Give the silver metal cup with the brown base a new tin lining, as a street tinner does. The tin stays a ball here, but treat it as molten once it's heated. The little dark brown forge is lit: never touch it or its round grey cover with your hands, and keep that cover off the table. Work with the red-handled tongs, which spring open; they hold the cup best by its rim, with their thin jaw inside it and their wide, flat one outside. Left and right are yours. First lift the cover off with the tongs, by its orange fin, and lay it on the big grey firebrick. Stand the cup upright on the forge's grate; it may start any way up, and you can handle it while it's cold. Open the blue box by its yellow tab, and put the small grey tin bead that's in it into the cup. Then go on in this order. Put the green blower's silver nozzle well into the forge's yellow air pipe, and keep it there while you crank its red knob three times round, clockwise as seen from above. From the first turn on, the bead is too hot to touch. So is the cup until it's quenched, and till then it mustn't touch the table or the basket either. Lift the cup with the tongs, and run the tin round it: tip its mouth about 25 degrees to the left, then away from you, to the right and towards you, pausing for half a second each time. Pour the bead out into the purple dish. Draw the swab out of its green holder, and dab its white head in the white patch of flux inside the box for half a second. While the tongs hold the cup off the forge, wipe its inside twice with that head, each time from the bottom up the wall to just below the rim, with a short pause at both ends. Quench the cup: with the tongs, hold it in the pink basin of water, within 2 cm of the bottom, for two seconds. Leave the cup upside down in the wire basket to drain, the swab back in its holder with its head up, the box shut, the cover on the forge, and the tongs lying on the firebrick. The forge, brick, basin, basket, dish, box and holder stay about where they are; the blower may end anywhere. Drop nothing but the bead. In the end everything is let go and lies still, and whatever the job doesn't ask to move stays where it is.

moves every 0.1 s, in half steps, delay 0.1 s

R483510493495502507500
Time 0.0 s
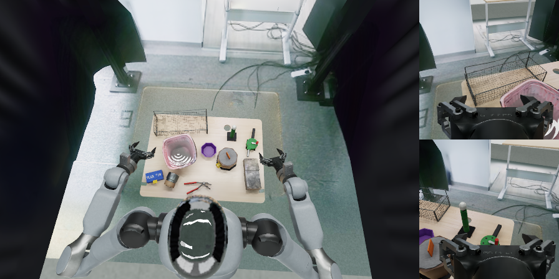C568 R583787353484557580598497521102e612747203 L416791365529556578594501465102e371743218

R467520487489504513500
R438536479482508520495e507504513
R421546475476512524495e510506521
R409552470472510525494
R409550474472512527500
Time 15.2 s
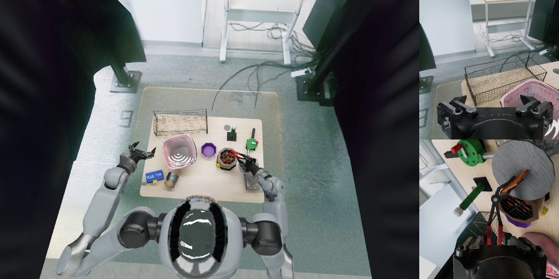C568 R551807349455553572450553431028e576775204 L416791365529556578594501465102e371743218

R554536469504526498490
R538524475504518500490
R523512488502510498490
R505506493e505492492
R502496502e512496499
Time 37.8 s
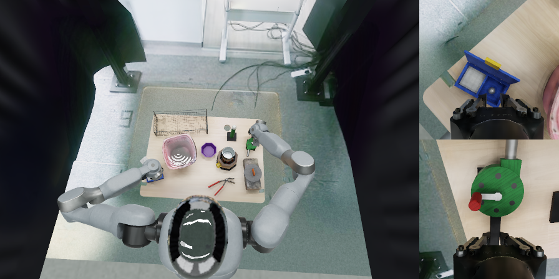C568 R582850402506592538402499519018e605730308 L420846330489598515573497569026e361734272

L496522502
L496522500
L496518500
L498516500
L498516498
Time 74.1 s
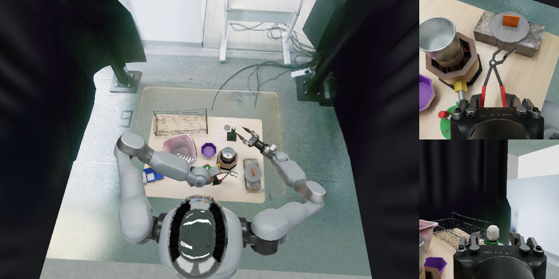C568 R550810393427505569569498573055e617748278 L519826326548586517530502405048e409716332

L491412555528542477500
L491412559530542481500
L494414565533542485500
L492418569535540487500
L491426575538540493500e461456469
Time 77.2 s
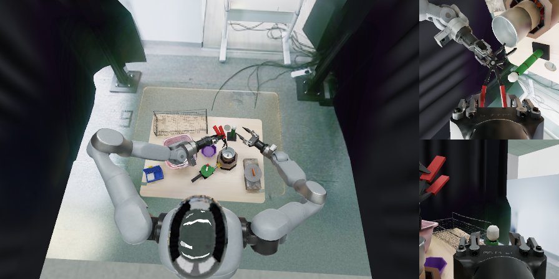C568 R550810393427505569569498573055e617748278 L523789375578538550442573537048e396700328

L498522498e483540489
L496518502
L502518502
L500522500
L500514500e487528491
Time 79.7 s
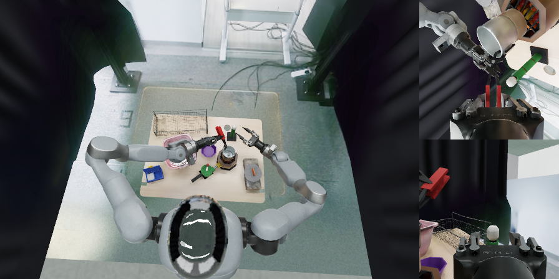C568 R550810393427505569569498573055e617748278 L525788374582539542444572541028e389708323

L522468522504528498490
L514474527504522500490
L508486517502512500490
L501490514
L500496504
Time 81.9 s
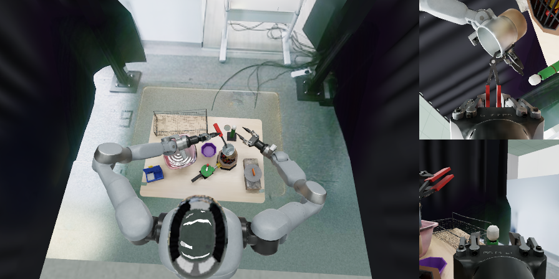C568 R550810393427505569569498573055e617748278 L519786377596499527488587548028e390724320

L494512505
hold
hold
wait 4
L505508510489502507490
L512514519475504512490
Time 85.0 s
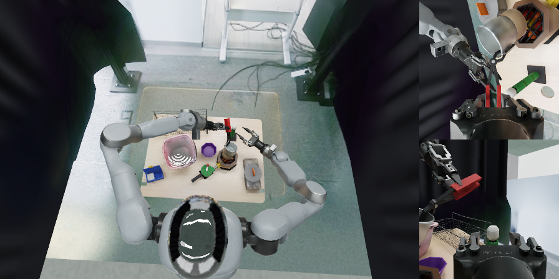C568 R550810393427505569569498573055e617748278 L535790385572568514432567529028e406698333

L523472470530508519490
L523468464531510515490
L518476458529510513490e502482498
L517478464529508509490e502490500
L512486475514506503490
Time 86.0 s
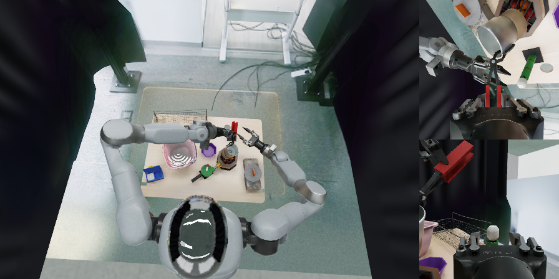C568 R550810393427505569569498573055e617748278 L540783377564571530426544551028e409689333

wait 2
L495492488512502495490
L492482477523504490490
L490484457527508486490
L490484451529510483490
L480496452524508480490
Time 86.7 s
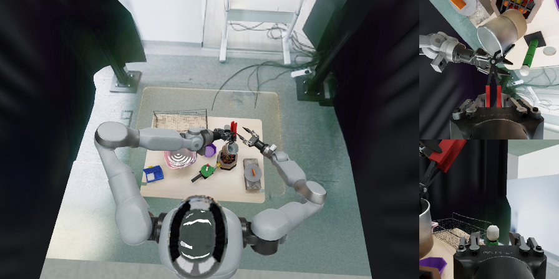C568 R550810393427505569569498573055e617748278 L538777373572556541433539563028e402692330

L478498456520508474490
L469504467513508471490e441560471
L464506475511508469490e439572463
L461510485509504469490
L465510491508504471490
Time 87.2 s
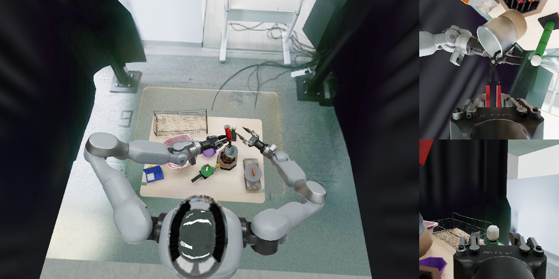C568 R550810393427505569569498573055e617748278 L531775365587527542450544575028e390704324

L480510498503502486490
L490510505e487524487
Le491516491
hold
hold
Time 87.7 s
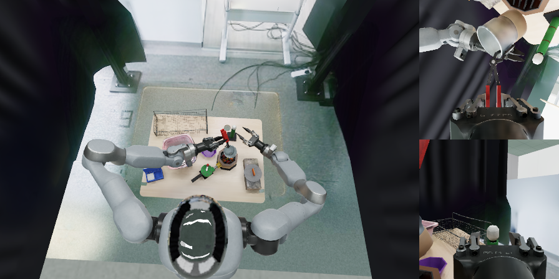C568 R550810393427505569569498573055e617748278 L528776365589521542454546576028e386709321

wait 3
L500504500509508509490
L498508502516514519490
L493506509525522528490
L495506507531528533490e498462500
L493506515531530531490e502466502
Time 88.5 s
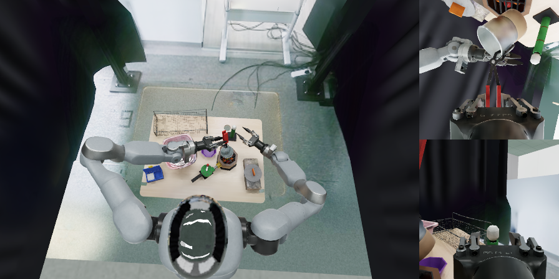C568 R550810393427505569569498573055e617748278 L527779364589532531461524589028e387703322

L491506517531530529490
L488510523533530531490
L486516521533530531490
L482524526535528531490
L478532528535526531490
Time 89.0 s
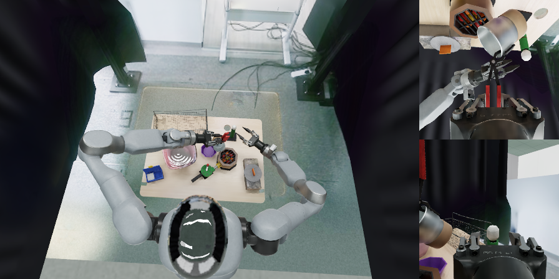C568 R550810393427505569569498573055e617748278 L525784367585550518487487598028e391693324

L474538526533528531490
L472542527531528531490
L474536526526524526490
L480528522520522522490e521488510
L487514515511510511490e508496505
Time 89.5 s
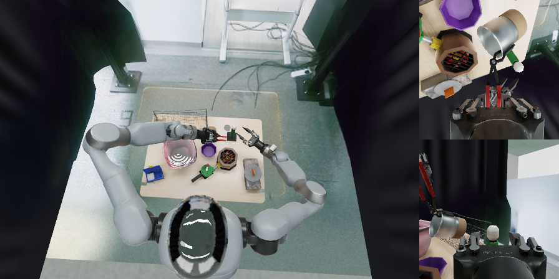C568 R550810393427505569569498573055e617748278 L518795371573567512518463591028e398687328

L499498512
hold
hold
hold
L499516488512500503490
L498534474522500504490
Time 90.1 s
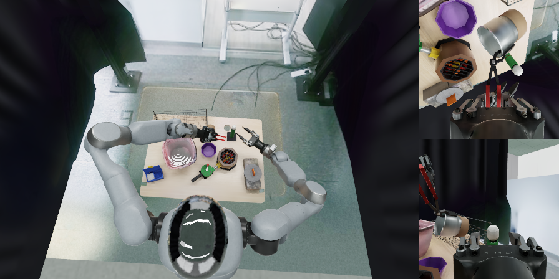C568 R550810393427505569569498573055e617748278 L518795373572567518518457589028e399687329

L498552452526502504490
L497562448531502505490
L498544458518502504490
L503538462516502503490
L500540476528498502490
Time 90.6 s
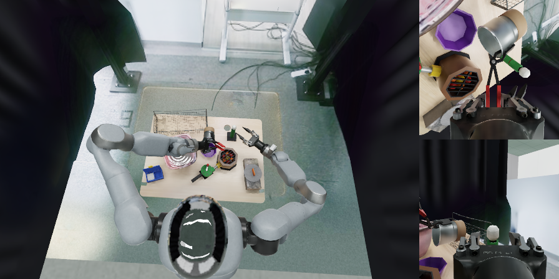C568 R550810393427505569569498573055e617748278 L518806366570562534520437575028e401693330

L496552456526500502490
L498544456526500500490
L499534466528500498490
L499534466526500498490
L498532472524500498490e542544516
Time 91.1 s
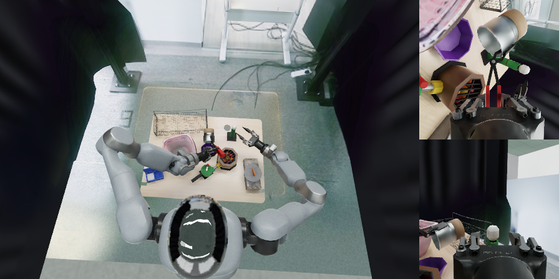C568 R550810393427505569569498573055e617748278 L517816359570550550518419555028e405705333

L498530476522500498490e552536518
L495520488514500501490
L495520488512500501490
L499514492518500498490e543524510
L499520486514500499490e553522513
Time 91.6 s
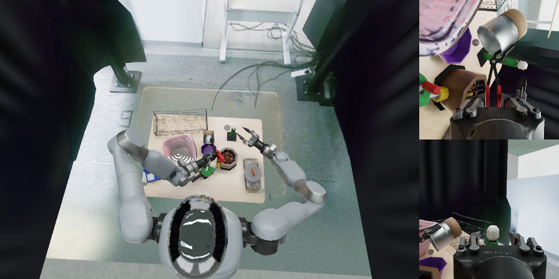C568 R550810393427505569569498573055e617748278 L517820355571540558516411542028e413713335

L497514494510502501490
L494512497510500501490
L497512494514500499490
L499516490514500499490e536528503
L497514494512500501490e539520505
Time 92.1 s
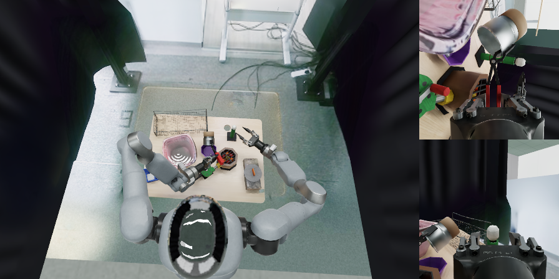C568 R550810393427505569569498573055e617748278 L517823353572532562516406531028e420719336

L500508496506502501490
L496506498
hold
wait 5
R489510509 L500480502
R477520518 L500458502
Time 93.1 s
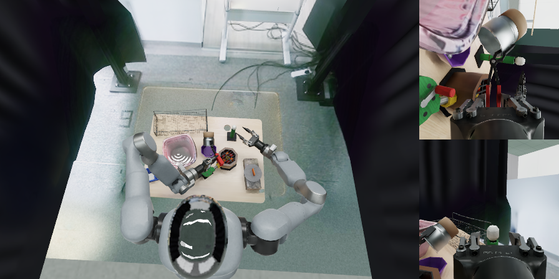C568 R549811394428505569569498573055e615750279 L517821353572532562516406529028e421717336

R466518525 L483428508497498490490
R466514529e467534511 L465414511492496481490
R470506529e470534505 L446422521488492473490e449442492
R478500526 L440434523483492469490e449452486
R489500513 L432442524481490472490
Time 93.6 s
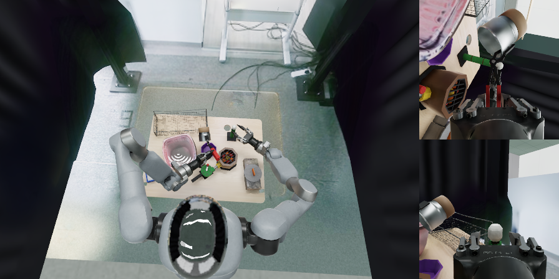C568 R541813400427505569569498573055e610755282 L507804356574523563497407538028e411706334

R496500504 L430438526479488472490
R502500502 L434434522477486472490
Re493516489 L433434520476486476490
Re493518487 L437438516476484476490
L435440518476482478490
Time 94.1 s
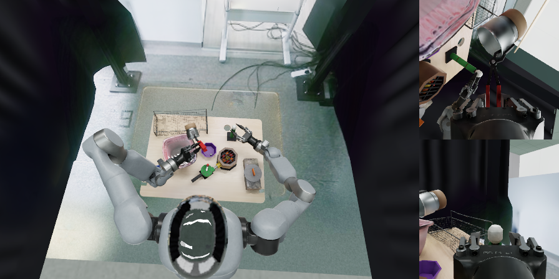C568 R541813401427505569569498573055e609757282 L489788363571519568469421553028e393694325

L435446514476484476490e445444451
L433444518480482474490e445452445
L445460513482486479490
Re493514491 L457466510486492483490
R500502500500500500460e493514491 L480480506495496490490e469494465
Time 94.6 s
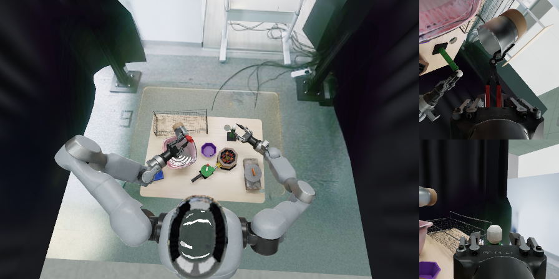C568 R541814400427505568568498573055e608758281 L474776367565518573448440561028e381684314

R502498502500500502460 L494494503e480508482
R502498500500500500470 L504498500
R502498502500500500486 L504498500
R500498500500500500486
R502498502500500500486
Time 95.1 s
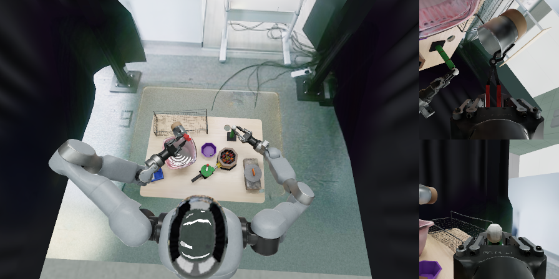C568 R541814400427505568568498573028e607760280 L473775367564517574447441560028e377683310

hold
hold
hold
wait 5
R500480500
R500458500
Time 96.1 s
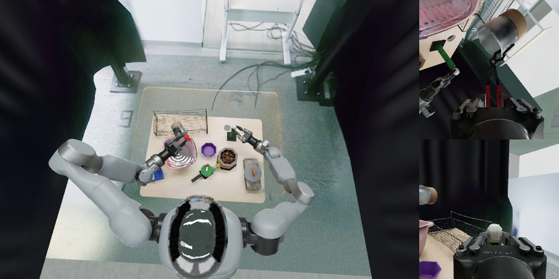C568 R541813400427505568568499573028e609758279 L473775367565518574447441560028e377683310

R500418500
R498392498
R496374498e545464462
R494372499e537468465
R494384499
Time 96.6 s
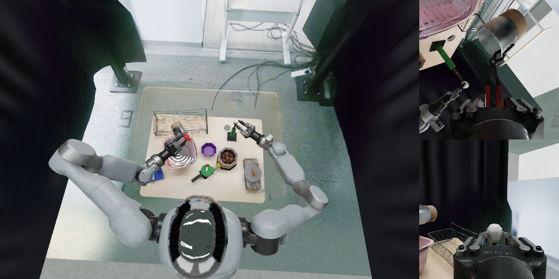C568 R542788401427506568568499573028e619750273 L473775367565518574447441560028e377683310

R494398497
R486434483494502497490
R481464472485504493490
R466498453475504492490
R459518443467504491490
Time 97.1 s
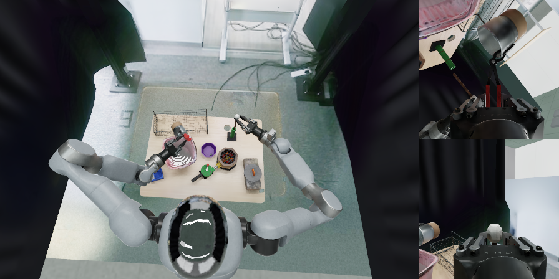C568 R539775397431517570572504570028e626741267 L473775367565518574447441560028e377683310

R452524436465504491490
R455522440465504489490
R452522438465502489490
R455518440467504491490e499502494
R452524436467504489490e496510502
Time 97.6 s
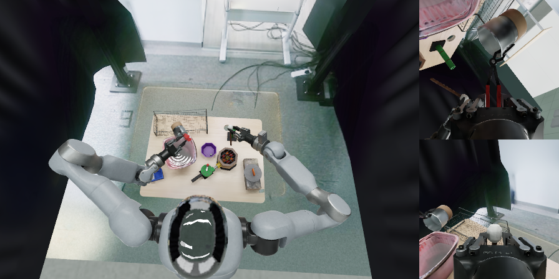C568 R529785381439550562578521560028e628737264 L473775367565518574447441560028e377683310

R446526434465502489490
R442530429469500487490
R441536427472500482490
R441550419478496476490e482510544
R442558417483492469490e486486564
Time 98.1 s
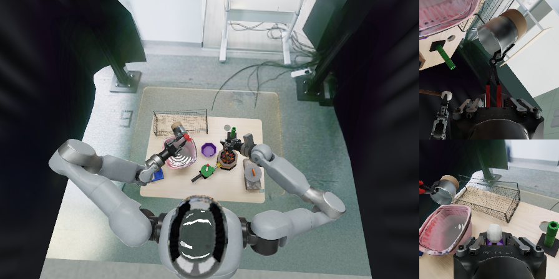C568 R518796366450573547582523552028e626739270 L473775367565518574447441560028e377683310

R459568419491488465490
R469570426499484464490
R484580427495484464490e476480570
R490584429491484467490e469474581
R501584438487484467490
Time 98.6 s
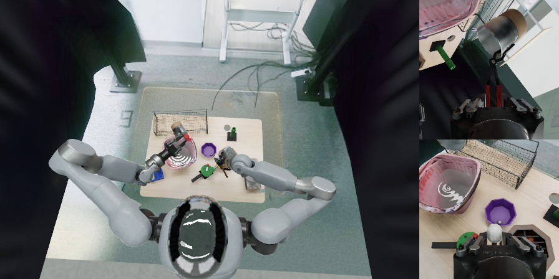C568 R512816347472589537580500560028e619735287 L473775367565518574447441560028e377683310

R505586437479484470490
R507582443475486472490e444458595
R514578449475486472490e434454596
R514574455476488474490
R510574455476490476490
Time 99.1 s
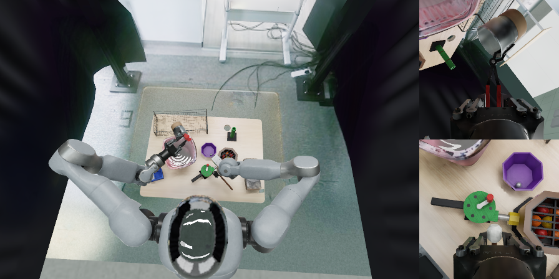C568 R513840328494599510571497571028e604728309 L473775367565518574447441560028e377683310

R508566471482492483490e429480560
R509558487491494491490e445488541
R510548499497496494490
R504540500
R500522500
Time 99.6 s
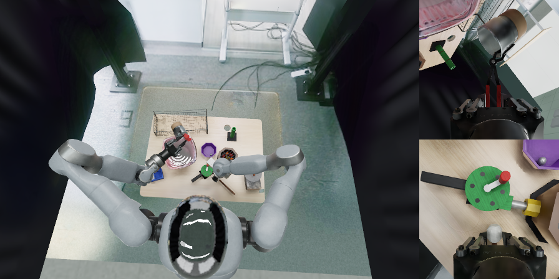C568 R514852326500600503567497574028e594726318 L473775367565518574447441560028e377683310

R500508498e487490511
R498502500500500500516e489486511
R500500500500500500516
R500500500500500500513
hold
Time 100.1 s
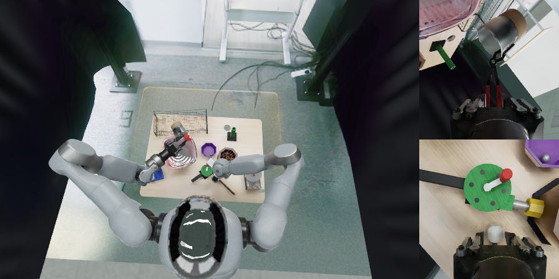C568 R514853325500600503568497574042e592725319 L473775367565518574447441560028e377683310

hold
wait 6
R500480500
R500462500
R508454495507500505500e516446503
R515456487511500511500e532440495
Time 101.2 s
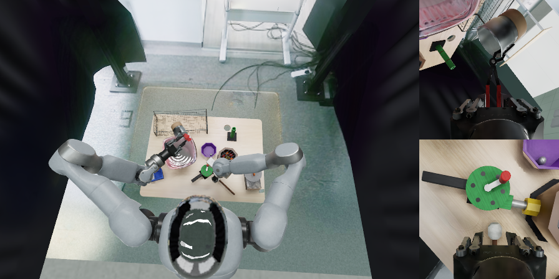C568 R514847325498600505568498573043e596722317 L473775367565518574447441560028e377683310

R535476469518498517500
R542496458522500524500
R547508440518500524500
R545508440518500524500e579502421
R543508444520502524494
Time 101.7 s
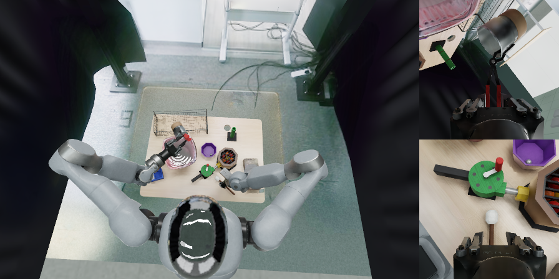C568 R523844318478594526568496574043e613716304 L473775367565518574447441560028e377683310

R547508446520502522494
R547510444518502524494
R550512447520502524500
R552514453518502521500
R546514458516502519500e532512427
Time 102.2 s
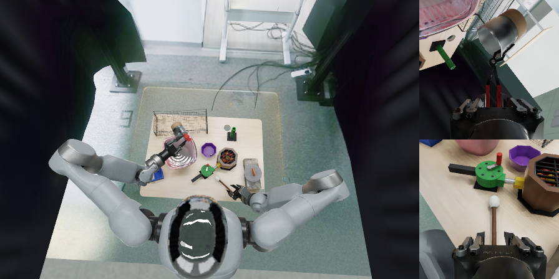C568 R533844307456578544568497573036e626717285 L473775367565518574447441560028e377683310

R532512477509502507500e518510454
R519512488
hold
hold
hold
